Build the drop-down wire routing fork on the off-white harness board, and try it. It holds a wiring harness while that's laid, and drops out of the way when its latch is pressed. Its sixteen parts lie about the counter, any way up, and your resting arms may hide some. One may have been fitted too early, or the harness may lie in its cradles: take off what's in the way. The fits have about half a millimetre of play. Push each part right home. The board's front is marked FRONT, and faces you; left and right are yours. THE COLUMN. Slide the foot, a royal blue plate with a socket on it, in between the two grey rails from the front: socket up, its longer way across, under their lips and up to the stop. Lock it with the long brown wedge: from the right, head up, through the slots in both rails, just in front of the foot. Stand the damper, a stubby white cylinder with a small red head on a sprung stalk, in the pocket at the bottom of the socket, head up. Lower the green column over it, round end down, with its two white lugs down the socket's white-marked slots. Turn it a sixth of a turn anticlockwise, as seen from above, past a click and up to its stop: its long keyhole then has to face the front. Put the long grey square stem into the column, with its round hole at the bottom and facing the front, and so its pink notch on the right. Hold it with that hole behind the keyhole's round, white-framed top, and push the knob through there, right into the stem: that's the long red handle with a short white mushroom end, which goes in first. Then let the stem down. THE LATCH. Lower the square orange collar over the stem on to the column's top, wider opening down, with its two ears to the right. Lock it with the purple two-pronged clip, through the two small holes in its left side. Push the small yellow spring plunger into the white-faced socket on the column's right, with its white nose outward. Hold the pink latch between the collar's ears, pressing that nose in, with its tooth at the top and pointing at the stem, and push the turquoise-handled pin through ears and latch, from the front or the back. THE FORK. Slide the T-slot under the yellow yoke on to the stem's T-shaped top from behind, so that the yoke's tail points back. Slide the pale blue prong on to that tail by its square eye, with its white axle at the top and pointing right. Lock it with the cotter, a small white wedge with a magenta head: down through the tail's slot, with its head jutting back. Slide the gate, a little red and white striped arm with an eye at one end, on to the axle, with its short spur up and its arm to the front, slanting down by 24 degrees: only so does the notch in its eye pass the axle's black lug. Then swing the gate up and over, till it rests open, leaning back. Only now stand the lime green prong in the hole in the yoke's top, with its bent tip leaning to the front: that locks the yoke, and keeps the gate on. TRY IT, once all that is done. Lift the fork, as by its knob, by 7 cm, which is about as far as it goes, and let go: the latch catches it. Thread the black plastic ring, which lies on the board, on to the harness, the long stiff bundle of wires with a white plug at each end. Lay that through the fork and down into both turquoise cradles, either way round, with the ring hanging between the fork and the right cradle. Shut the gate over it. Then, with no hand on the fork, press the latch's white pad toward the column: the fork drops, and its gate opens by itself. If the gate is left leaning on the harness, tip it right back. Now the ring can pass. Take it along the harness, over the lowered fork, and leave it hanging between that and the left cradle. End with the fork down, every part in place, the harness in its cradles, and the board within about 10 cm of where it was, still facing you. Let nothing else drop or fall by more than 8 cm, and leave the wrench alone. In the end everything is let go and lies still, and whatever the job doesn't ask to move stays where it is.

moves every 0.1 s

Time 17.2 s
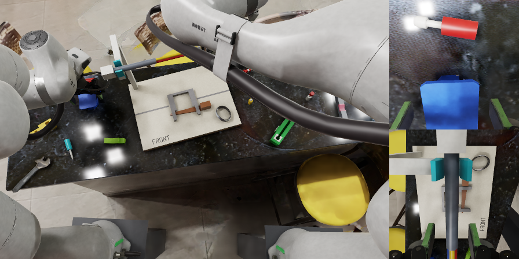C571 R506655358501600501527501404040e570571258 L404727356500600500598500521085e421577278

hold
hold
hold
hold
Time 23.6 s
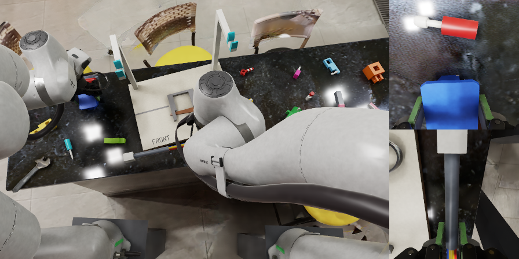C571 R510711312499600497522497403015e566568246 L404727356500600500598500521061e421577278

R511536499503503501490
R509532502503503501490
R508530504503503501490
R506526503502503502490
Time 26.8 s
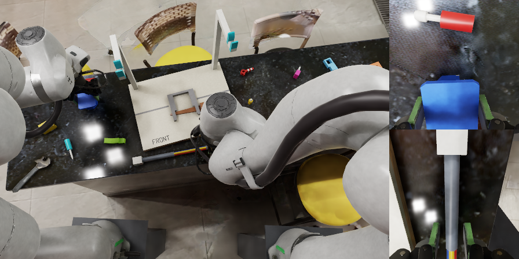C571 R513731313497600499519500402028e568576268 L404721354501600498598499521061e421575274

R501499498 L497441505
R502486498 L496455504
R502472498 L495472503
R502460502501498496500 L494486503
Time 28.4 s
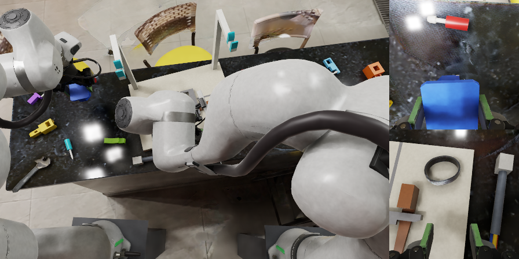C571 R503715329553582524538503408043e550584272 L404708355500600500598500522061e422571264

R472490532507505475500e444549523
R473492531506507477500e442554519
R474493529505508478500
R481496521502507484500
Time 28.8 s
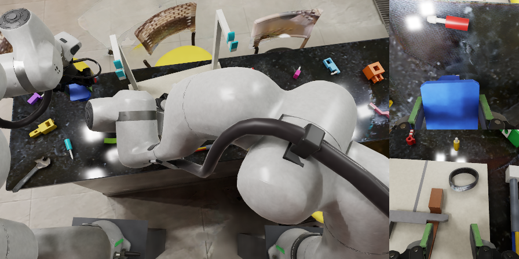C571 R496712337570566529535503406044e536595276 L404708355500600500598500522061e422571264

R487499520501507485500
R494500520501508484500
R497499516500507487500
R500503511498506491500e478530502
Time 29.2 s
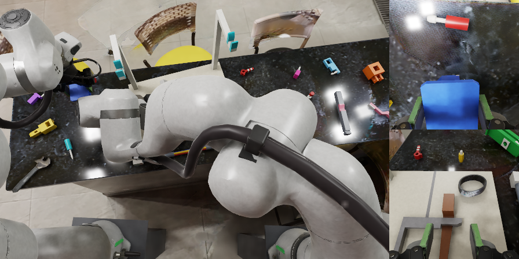C571 R495712342579555528530505405044e528606278 L404708355500600500598500522061e422571264

R504504507497504494500e485520500
R507503505496503495500
R507502501494503496500
R507502499494503497500
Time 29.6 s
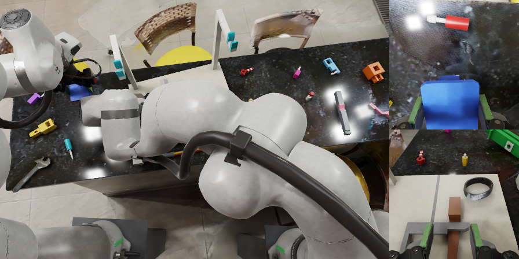C571 R496714346581551528529506405044e525609278 L404709355500600500598500522061e422571265

R507502499493503497500
R507503499493503497500
R506502498493503497500e494506498
R504501497494503498500e494505498
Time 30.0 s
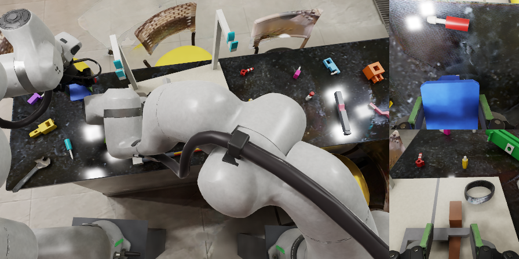C571 R499714347583549528528506404044e525610278 L403709356500600500598500522061e422571265

R501500496494502499500
R498501495493502500500
R498502495493502500500
R498502495493502500500
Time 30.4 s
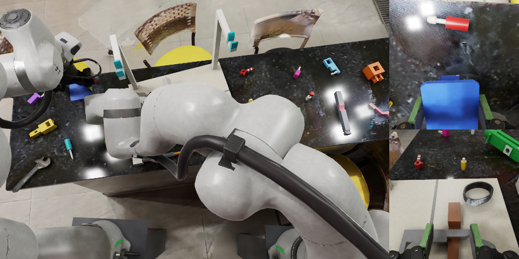C571 R499714346583549526528504404044e524610277 L403709356500600500598500522061e422571265

R499501497494501500500
R499501498496501500500
R500500498
hold
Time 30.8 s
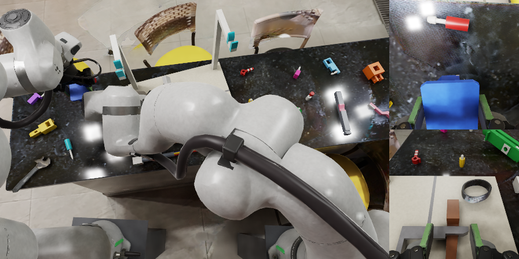C571 R498715346583551524527501404044e523611277 L403709356500600500598500522061e422571265

R502499499
R502499499
hold
hold
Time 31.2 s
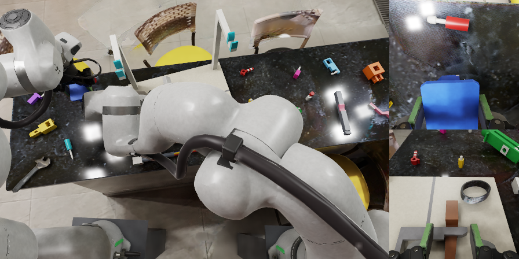C571 R499715346583550523527500404044e524611278 L403709356500600500598500522061e422571265

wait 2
R509504502
R516508504
R519510505
R521512505
R519512505
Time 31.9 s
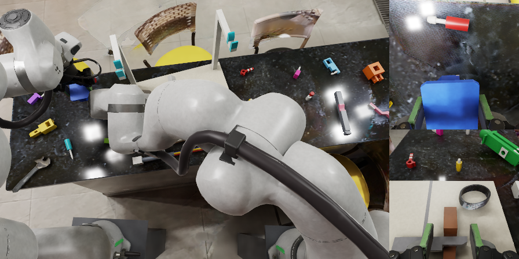C571 R503716346584549521525499403044e524611279 L403709356500600500598500522061e422571265

R516511505e502492496
R513510505502497501500e500491494
R512508504502497501500
R507505500501498502500
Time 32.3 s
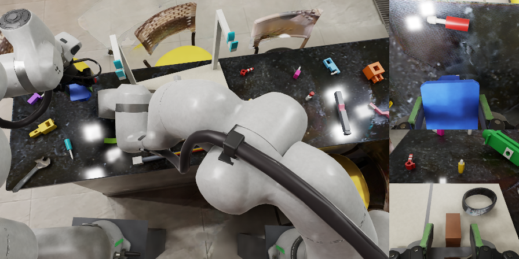C571 R507719348585549522525499403044e525611279 L403709356500600500598500522061e422571265

R507505499501498502500
R508505500501498502500
R509505500501498502500
R508504500501498502500e500489492
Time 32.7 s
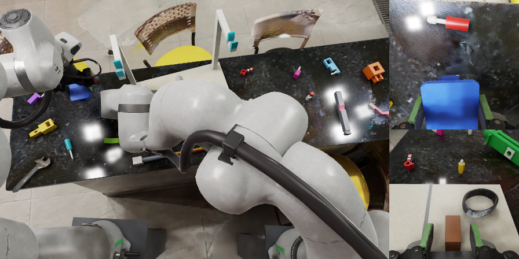C571 R508720349585548521525499403044e525611279 L403709356500600500598500522061e422571265

R506503499501498503500e500489492
R504501498501498502500
R502500497500498502500
R502499497500498502500
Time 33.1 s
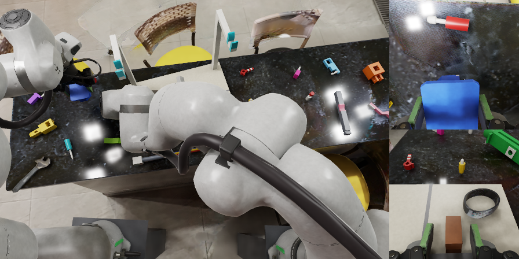C571 R509721349585548522525500403044e524611278 L403709356500600500598500522061e422571265

R503499498500498502500
R504499498
R504498497
R503499497
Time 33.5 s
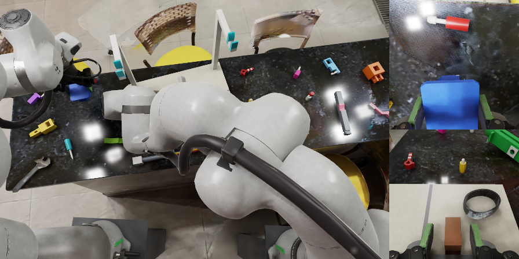C571 R510720349584550523526500404044e524609277 L403709356500600500598500521061e422571265

R501499498
hold
hold
R499502501
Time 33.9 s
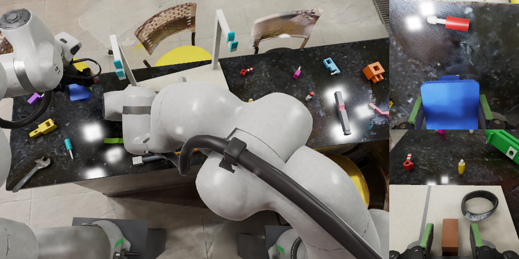C571 R510720348584550523527500404044e525608277 L403709356500600500598500521061e422571265

R499502501
R499502501
R499502501
R499502501
R499502501
R499502501
R499502502
R498503502
R498503502
R498503502
R498502502500500500460
R498501503500500500460
R498501503501500500460
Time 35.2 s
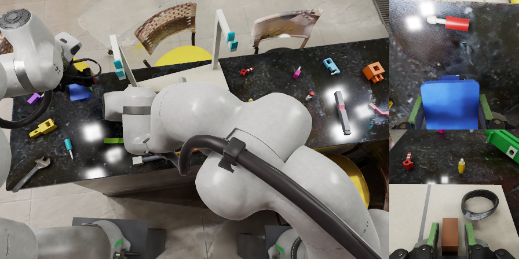C571 R510721348583550523527500404026e525609277 L403709356500600500598500521061e422571265

R498501502500500500469
R499500501500500500479
R499501501500500500480
R499501501500500500480
R499500501500500500480
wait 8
R504500501
R509499501
R520499504
R531499507
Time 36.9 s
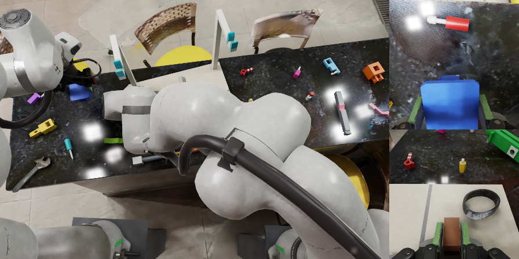C571 R510721349584550523527500404020e525609277 L403709356500600500598500521061e422571265

R541499510e512483498
R549499512e515479498
R549499512
R545499510
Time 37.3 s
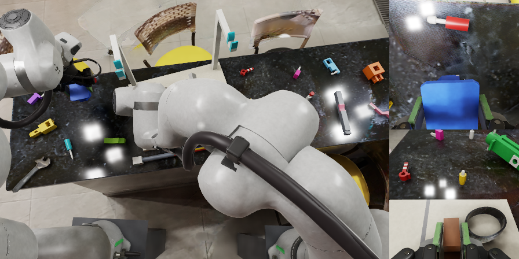C571 R519721352585548522525499403020e526607277 L403709356500600500598500521061e422571265

R539499508
R530499506
R527499505
R526499504e508485495
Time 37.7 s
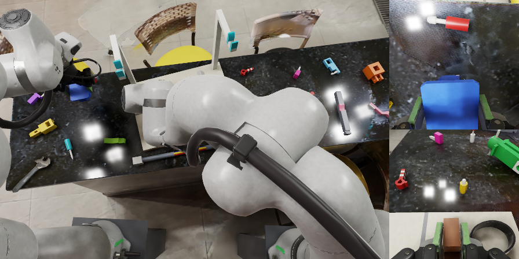C571 R525721353585549521525499403020e528605277 L403709356500600500598500521061e422571265

R525499504e507486494
R525499504
R524499503
R524499502
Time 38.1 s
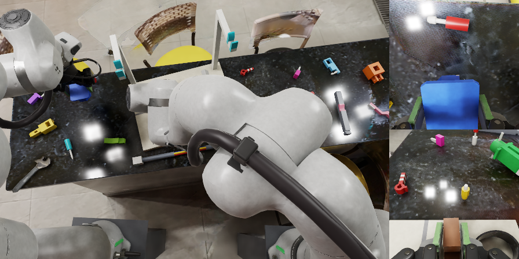C571 R528721355585548522526499403020e528604277 L403709356500600500598500521061e422571265

R523499502
R520499501
R517499501
R516499500
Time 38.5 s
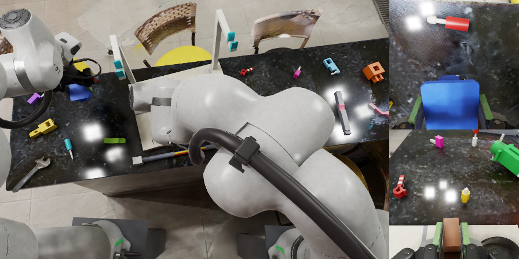C571 R529721355585549522526499403020e529603277 L403709356500600500598500521061e422571265

R515499500
R515499500e505490495
R515499500
R514499500
R513499499
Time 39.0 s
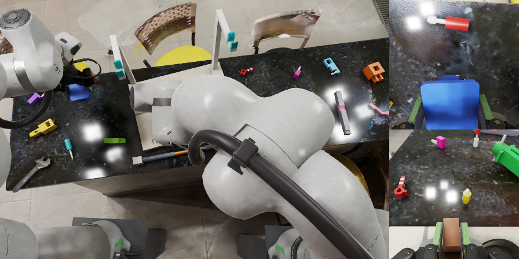C571 R530721356584548523527499404020e528603276 L403709356500600500598500521061e422571265

R513499498
R513499498
R513499498
R513499498
R513499498
R513499498
R513499498
R513499498
R513499498
R515499498501501501490
R517499499501503501490
R517499499
R515499499
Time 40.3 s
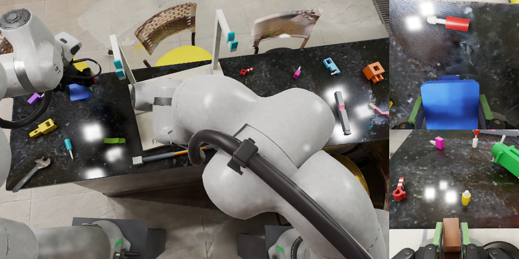C571 R531721356585548522526500403020e528603276 L403709356500600500598500521061e422571265

R514499499
R513499499
R513499499
R512499499
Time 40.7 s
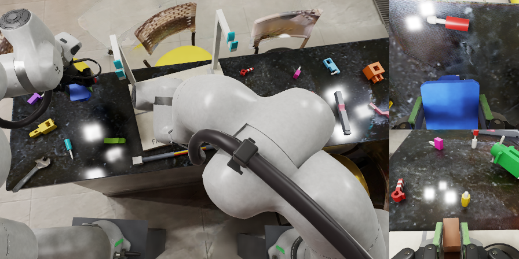C571 R532721356585548522525500403020e528603276 L403709356500600500598500521061e422571265

R511499499
R509499498
R508499498
R507499498
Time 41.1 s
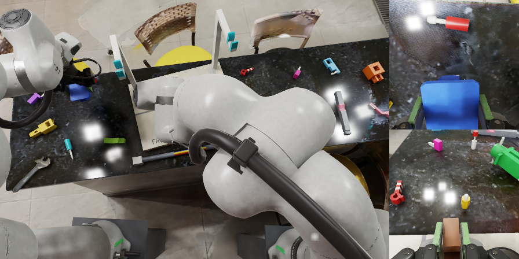C571 R533721356585548521524500403020e529603276 L403709356500600500598500521061e422571265

R506499498
R503499497
R502499497
R501499496
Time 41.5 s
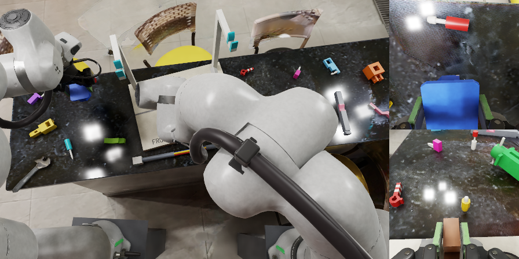C571 R534721356585548521524500403020e529602276 L403709356500600500598500521061e422571265

R501499496
R500499497
R500499497
R500499497
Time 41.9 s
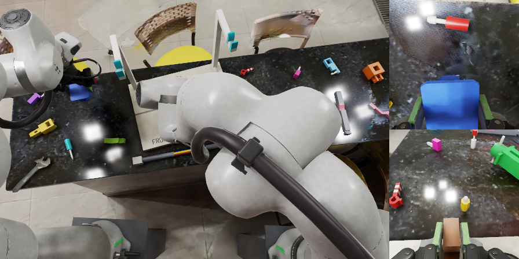C571 R534721356584549521524501403020e530601276 L403709356500600500598500521061e422571265

R499499497
R499499498
R499499498
R499499498
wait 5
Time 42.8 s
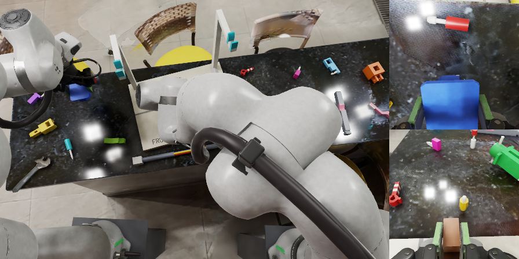C571 R534721355584549522524501403020e530601276 L403709356500600500598500521061e422571264

R500499500500500499514 L506487500503501493490
R500499500500500499513 L512475500507503486490
R501499501500500499513 L516462500509505483490
R501499501500500499506 L517452497510505483490
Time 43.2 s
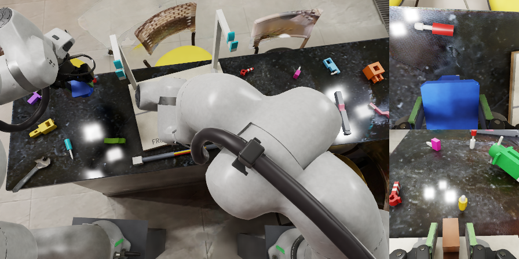C571 R534721355584549521524500403033e530601276 L407704358513599507597486519061e421570261

R501500502 L518454492508505485490
R495493501 L521453490507505486490
R488487499 L523453489507505486490
R482480498e493495488 L524452489507505486490
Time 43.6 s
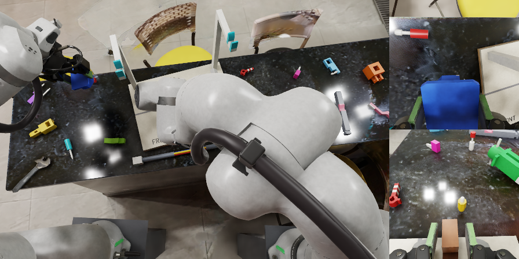C571 R533719355585548522524501403033e530601275 L412690359528595515595470513061e422567252

R483482499e493496488 L517464489505504490490
R488480493 L516463489505504490490
R494479488 L518462489505504488490
R498477484 L521457490506504486490
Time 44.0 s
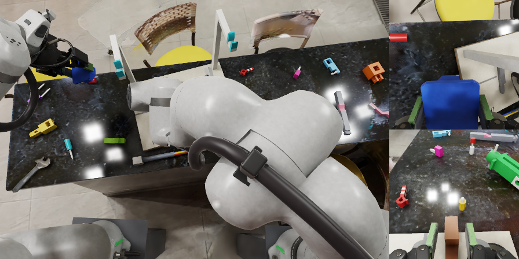C571 R530714353585547523525503403033e529598273 L417680358538590520591460508061e423566244

R500482485497501501500 L516465491505503489490
R506483480496502502500 L518463492506503489490
R512485475496502503500 L521460492507503487490
R516485470496503503500 L525457492508504485490
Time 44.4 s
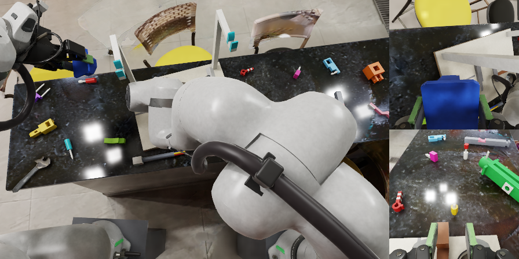C571 R531709349585548522524502403033e532594270 L422669358548584525586449503061e423565238

R519486466495505508504e519468476 L527454492509504484490
R520487464494506512500e526464474 L528453492509504484490
R519489466494507515500 L528455492509504484490
R520489467494505519505 L529456492509504484490
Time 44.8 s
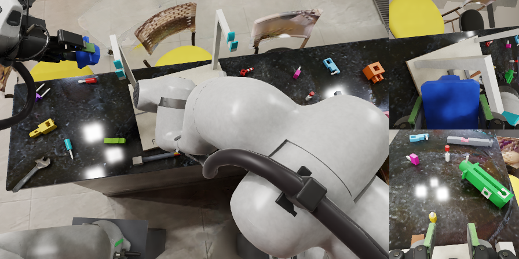C571 R537705341583554514517500402037e538586265 L430656359561573532578437495061e423565231

R521489468493504522505 L530456491509504484490
R519491470494503522500 L528461491509504485490
R518488475494500523500 L530462491509504485490
R516485480494498524500 L532461491510504484490
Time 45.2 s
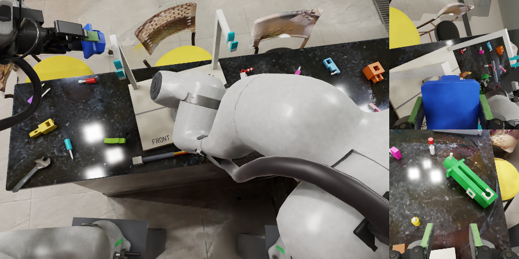C571 R543702334573568509515498401042e550576258 L438644359571560537568428486061e422566227

R512485484494498523500 L529465491509503485490
R511480490495495525506 L534463490511503483490
R510476495495493528506 L540460489512503480490
R508473500496490528506 L544462489513503479490
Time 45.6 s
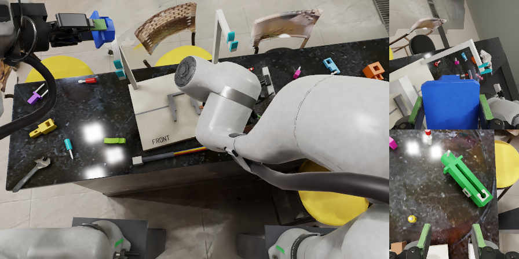C571 R548696333557582509520497402048e564569249 L448634359581542542555420475061e421566222

R507470504497489528500 L546466488513503480490
R504475503498490523500 L537474488511503484490
R501475506499489522500 L538480487511502484490
R499475510499488521500 L540482488511501484490
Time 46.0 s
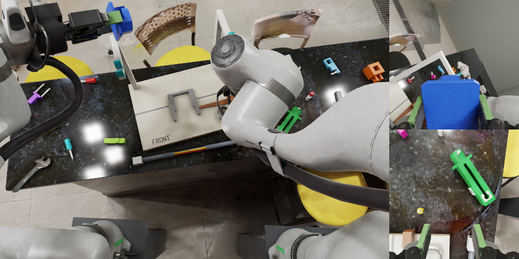C571 R551688335538592511530499405049e577566239 L460626359586523545541416464061e420567220

R498477511499489519500 L537485488510501485490
R499474515500488519505 L541488489511501485490
R499472519501486519505 L543488491512501485490
R498474519501486518500 L542490491511501486490
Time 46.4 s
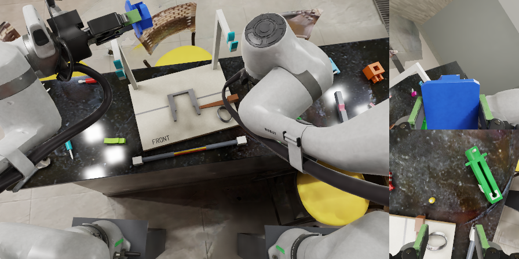C571 R552680340522596514541504409055e585566234 L472623358588504548529416454061e419567220

R498472521502486517500 L544492496509501489490
R497470523502486517500 L545493502507501491490
R496469525503486516500 L546493506506502492490
R496465531503484516500 L534495505503502494490
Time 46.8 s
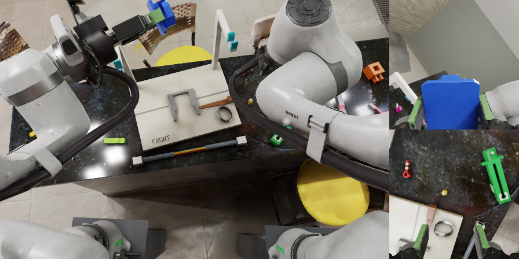C571 R553673344507598517552511415055e590566231 L484621358587493548522418448061e419566223

R495462535504483516500 L520497505502502496490
R494465534503485514500 L509496504501502498490
R494464537504484513506 L504495503
R494463538504484513506 L504494502
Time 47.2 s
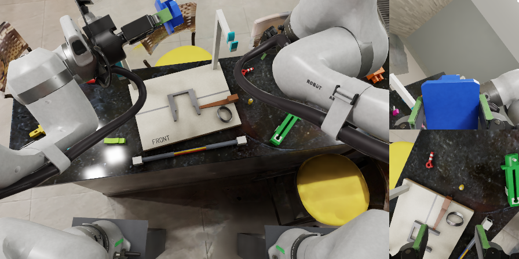C571 R552663352491598519563520425058e594567231 L487622358587492548521418447061e419566225

R495464538504484512505 L504495502
R496462539504484511500e492500519 L504496501
R497462540503483510500e487499523 L503498501
R497464540503484509500
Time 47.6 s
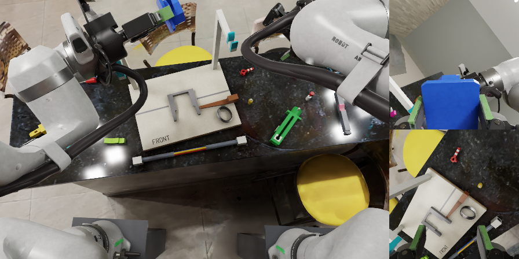C571 R552653360476595520571531437061e594567233 L488620359588491547520418446061e420566226

R497464543504483509500
R496463544504482509500
R496468540504484507500
R495465541505483507505
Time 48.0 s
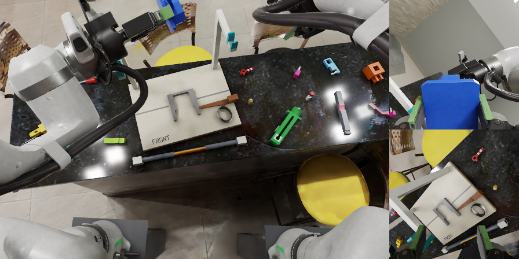C571 R551644368463591517577541451061e591567239 L488620359588490547520418446061e419566227

R494463543506481507505
R495469537506485505500
R495468539507483505500
R492466538508481506500
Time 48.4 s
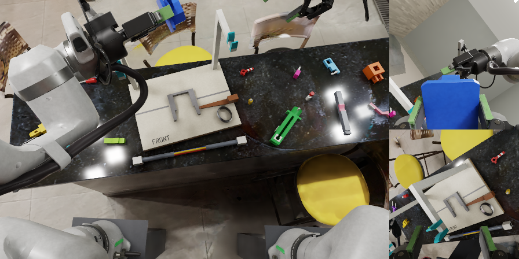C571 R549636375450586513579551467066e583567247 L488620359588490547520418446061e419566227

R491464540509478507500
R492464542510477507500
R491467541510476506500
R489472539510475506500
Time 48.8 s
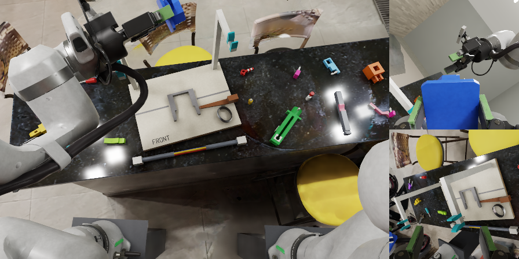C571 R546625381437577506576563488066e572571258 L488620359588490547519418447061e419566227

R486476535510475507500
R483479532510475507500
R481482528510475508500
R480484524510475509500
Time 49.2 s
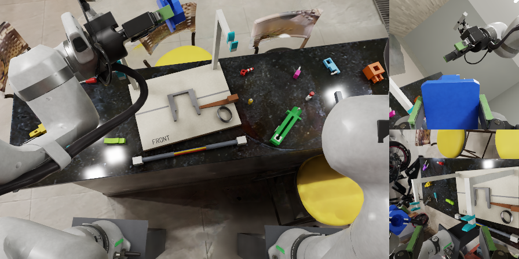C571 R542617386427568495568573511066e568579273 L488620359588490547519418447061e419566227

R477487519509476510500
R475491514509476511500
R472495508509477512500
R469498504509477513500
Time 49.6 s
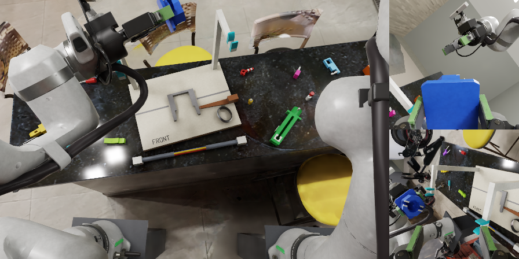C571 R535613386420557481551581529066e571586283 L488621359588491546519418447061e419566227

R465502497509478515500
R463505491509479517500
R460508486508480518500
R459509482508482520500
